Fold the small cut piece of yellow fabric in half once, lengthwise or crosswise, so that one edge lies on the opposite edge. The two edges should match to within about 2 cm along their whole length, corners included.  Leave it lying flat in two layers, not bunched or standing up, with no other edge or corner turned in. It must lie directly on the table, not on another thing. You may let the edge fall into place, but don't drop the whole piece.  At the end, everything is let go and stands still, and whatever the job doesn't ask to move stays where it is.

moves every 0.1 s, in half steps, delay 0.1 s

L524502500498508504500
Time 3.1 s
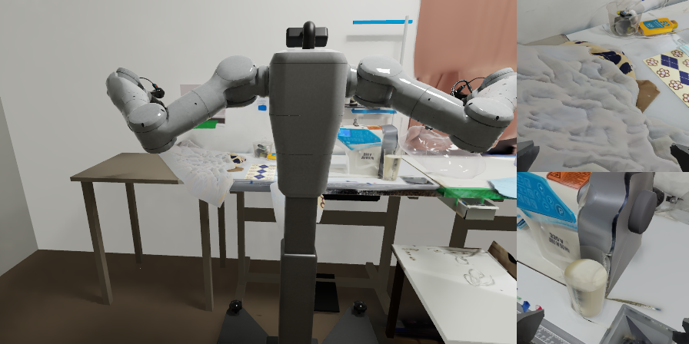C517 R668545539469559575592499538079e635526437 L415544564545558568582502443079e427531458

L548504502496514508500
L584512504494524512489
L605518506492530516489e487464495
L621528505490536520484e480456500
L629540501488540521490
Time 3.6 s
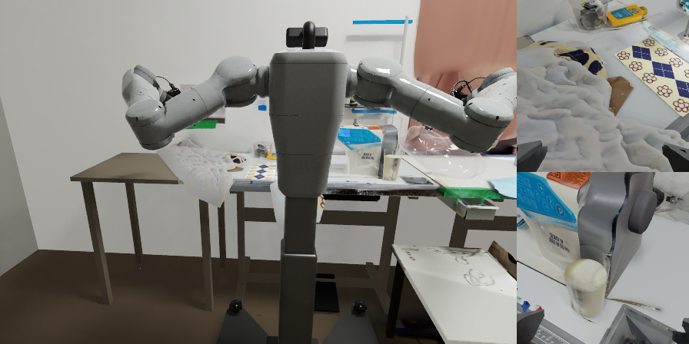C517 R668545539469559575592499538079e635526437 L432546566550565557571507430067e425528459

L630550503490540520486
L627554503490540520490
L623560501488540521486
L620566500488540521491
L618574500488540521486
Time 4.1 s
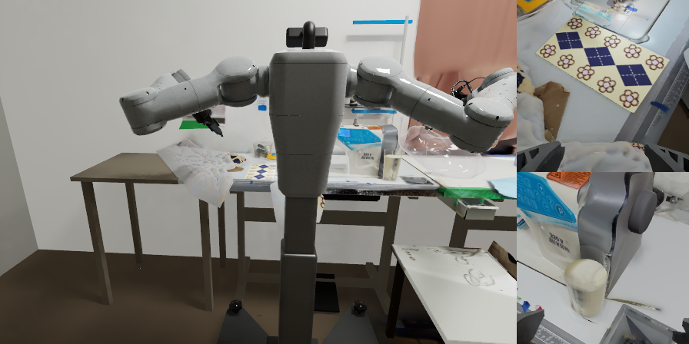C517 R668545539469559575592499538079e635526437 L463558567552579533542511410046e418519469

L614580498488540521490
L606588493487540519486
L597596492487540519491
L583606492486540522495
L573614492486540522500
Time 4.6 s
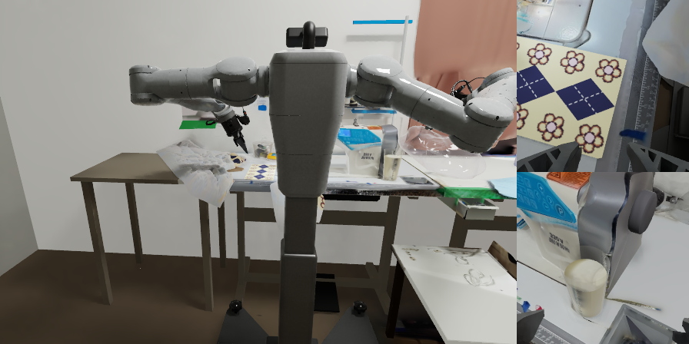C517 R668545539469559575592499538079e635526437 L490579569545589510507507401027e414504500

L550606491488532518500
L532594490492524516500
L517568493494512509500
L510546493497504502500
L503522498e514492520
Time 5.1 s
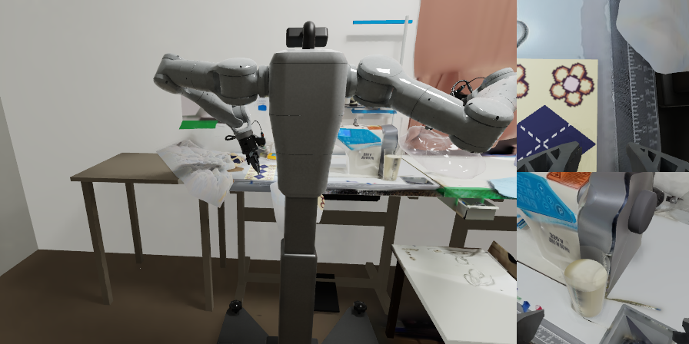C517 R668545539469559575592499538079e635526437 L500600568534594495485500401027e424495530

L502508499e511488512
hold
hold
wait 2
L501502502
L501504504
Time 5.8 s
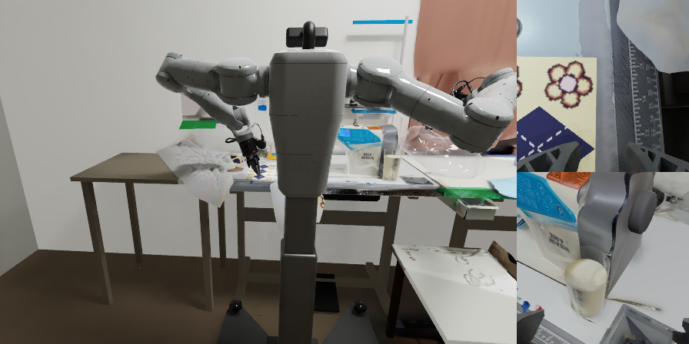C517 R668545539469559575592499538079e635526437 L501602567534594495485500401027e426494532

L501508504
L501506504e513484515
L502506503e517482517
L496506505
L498508504
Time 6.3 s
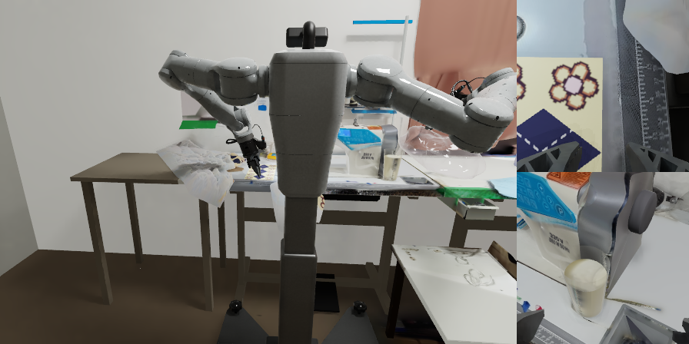C517 R668545539469559575592499538079e635526437 L501603568534594495485500401027e428492535

L501506504
L501506502
L500508500e514488512
L500508500e515486514
L496510501
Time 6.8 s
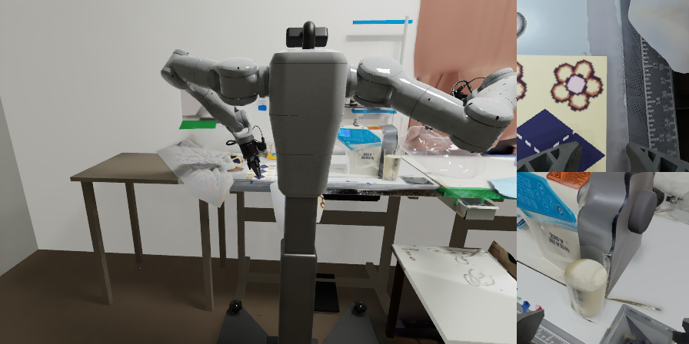C517 R668545539469559575592499538079e635526437 L501605569535594495485500401027e430492537

L498506501
L500508497
L500510497
L500510497e513494511
L500500500
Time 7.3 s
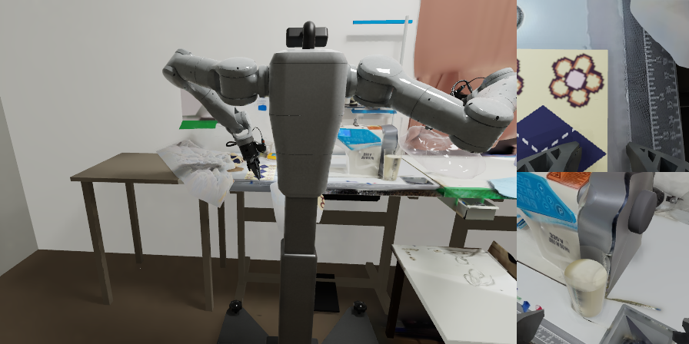C517 R668545539469559575592499538079e635526437 L501606569535594495485501401026e431491538

L500500500500500500500
hold
hold
L502502499500500500473
L502502499500500500473
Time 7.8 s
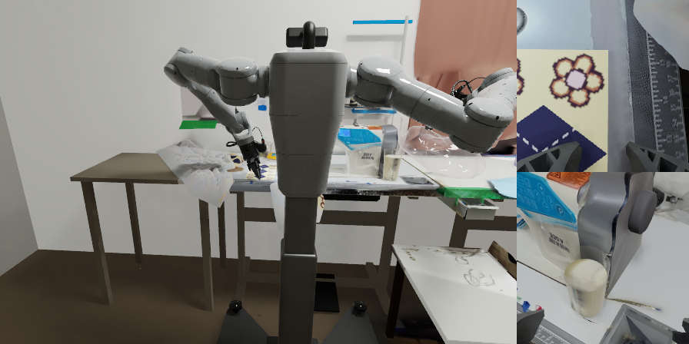C517 R668545539469559575592499538079e635526437 L502606570535594496485501401020e432490539

L500500497500500500486
L499500498500500500492
L499500498500500500492
L499500498500500500492
L500486503
L500472507
L504450527
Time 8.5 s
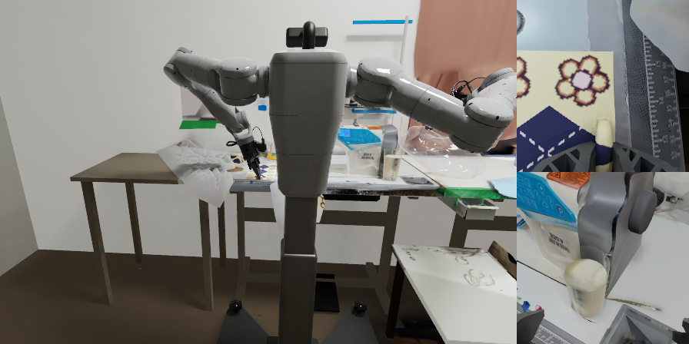C517 R668545539469559575592499538079e635526437 L502605569535594495485500401008e432489538

L507436537
L508438546
L509446543
L507468527
L504486517
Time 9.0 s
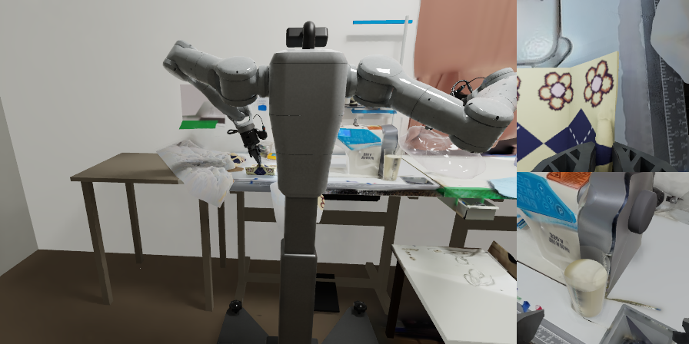C517 R668545539469559575592499538079e635526437 L502593576535594495485500401008e432484537

L502496503
L502498503
L502498503
L502498503
L502498503
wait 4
L502484513
L504470527502500499492
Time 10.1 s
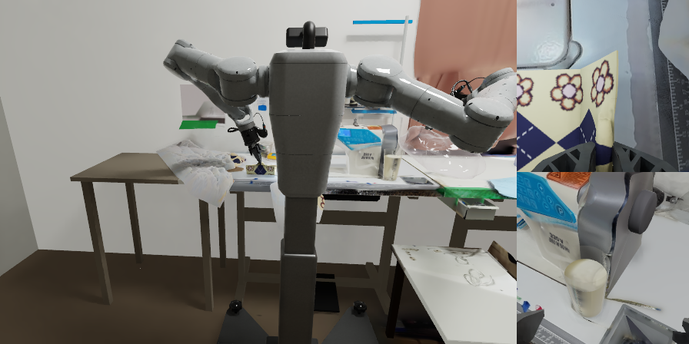C517 R668545539469559575592499538079e635526437 L503592578535594495485501401008e433483537

L506452557507500500492
L505444573507500500492
L507448589509500499492
L504458595509498499492
L505484597509498499492
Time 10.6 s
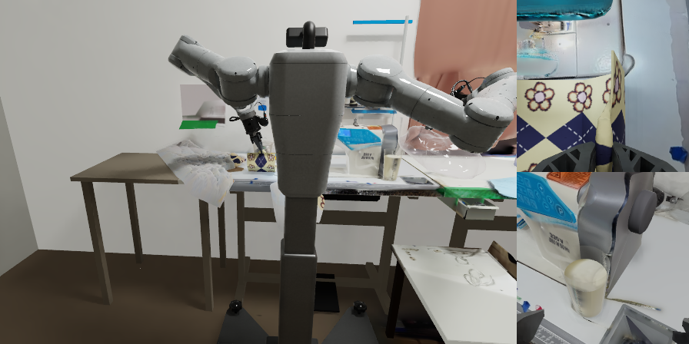C517 R668545539469559575592499538079e635526437 L504580593536593500485505401008e438480541

L505506597509500499492
L503532591507500500492
L504546588506498501492
L505564575506498501492
L503574566507498500492
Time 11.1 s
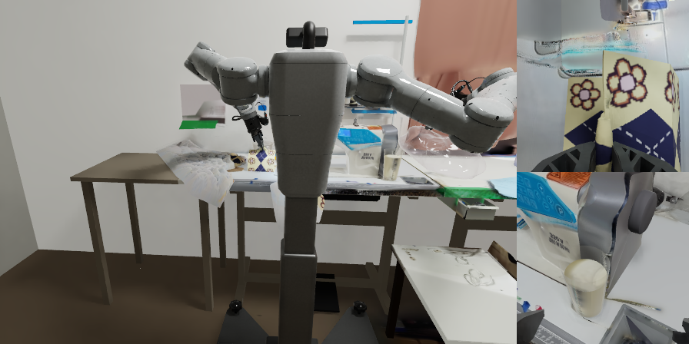C517 R668545539469559575592499538079e635526437 L507585617537593506485513402008e449486551

L501576546
L500570532503498500492
L501556519504500499492
L500546510
L499532506e527504510
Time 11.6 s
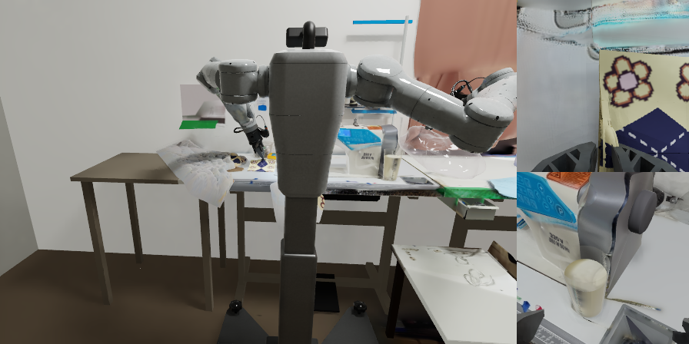C517 R668545539469559575592499538079e635526437 L508601626538592511486517403008e458497557

L500522503e527494510
L488514501
L490506503
L496502501
hold
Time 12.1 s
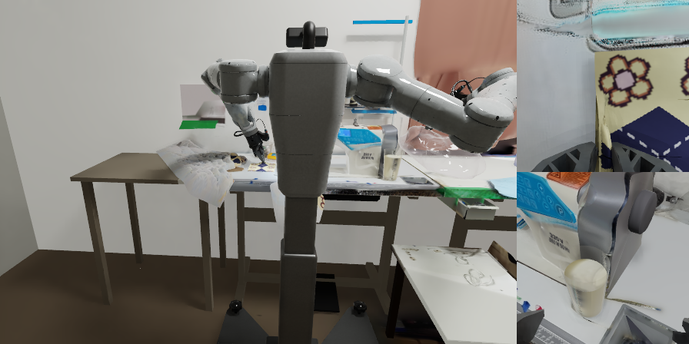C517 R668545539469559575592499538079e635526437 L508604627538592511486518403008e461498558

L496502498
L497502500
L497500500501500502514
L497500500501500502512
L497500500500500500510
hold
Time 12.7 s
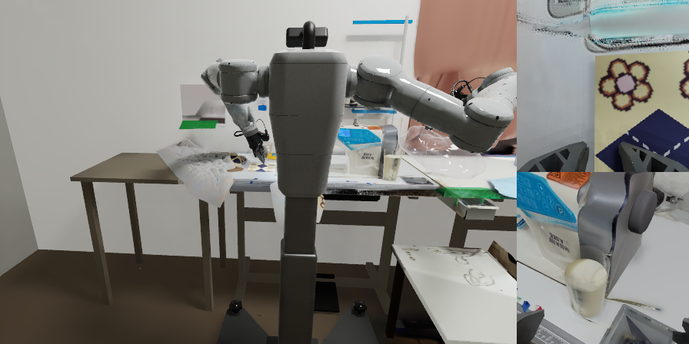C517 R668545539469559575592499538079e635526437 L508604627537592511485518403018e461498558

hold
hold
L499478498500500500514
L498456497500500500514
L484416492502500499538
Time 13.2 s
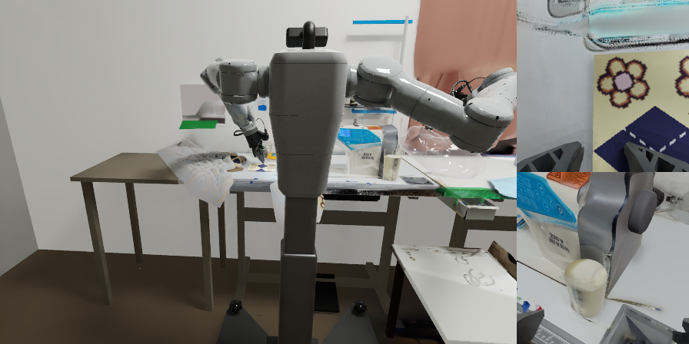C517 R668545539469559575592499538079e635526437 L507602626537592511486517403028e460495557

L470392479502500499531
L452386470503500500534
L444394459503500500519e437422442
L448422461500500500510
L458444469
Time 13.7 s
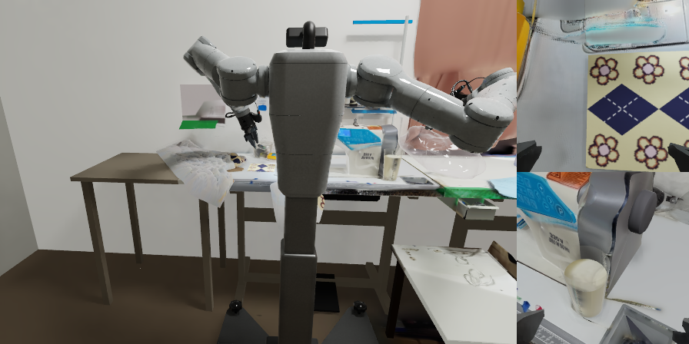C517 R668545539469559575592499538079e635526437 L497578619537592512486518403076e448479548

L478474483
L492490496
hold
hold
hold
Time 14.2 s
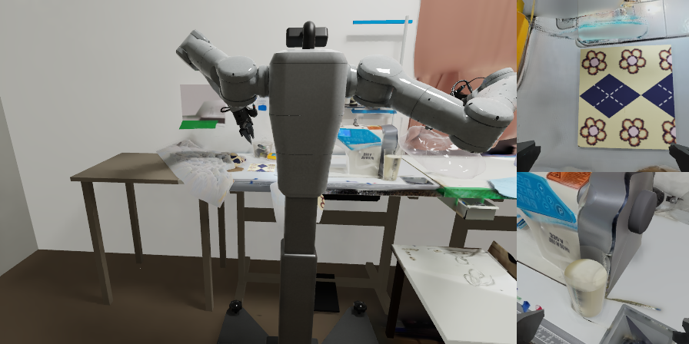C517 R668545539469559575592499538079e635526437 L493573616537592511486518403077e443475543

hold
hold
hold
hold
hold
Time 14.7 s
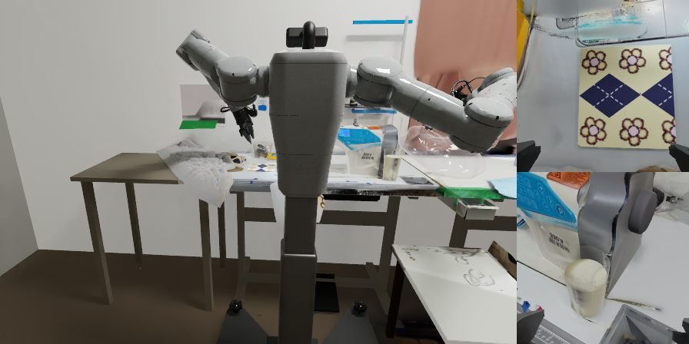C517 R668545539469559575592499538079e635526437 L493573616537592511486518403077e443475543

hold
hold
hold
hold
hold
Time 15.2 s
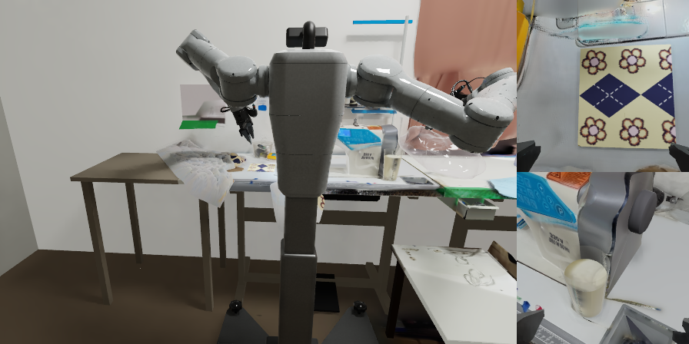C517 R668545539469559575592499538079e635526437 L493573616537592511486518403077e443475543

done
